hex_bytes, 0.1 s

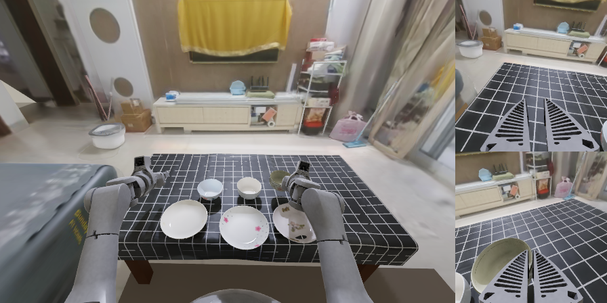R 295 574 635, 24 56 79, 93 10 -35, 8. L -305 553 657, -1 52 85, 98 -14 10, 33. Base. Camera 675, 0 55 84, 100 0 0

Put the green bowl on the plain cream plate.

8217247658528077D3FFF800800800800800800B8A800800800
